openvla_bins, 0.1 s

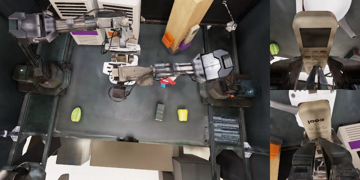R -57 -103 714, -7 -22 97, -98 -18 -11, 0. L -62 -108 737, -8 68 73, 99 -3 13, 45. Camera 873, 1 -26 -97

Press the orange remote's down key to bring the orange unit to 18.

128 128 128 128 128 128 0 128 128 128 128 128 128 0
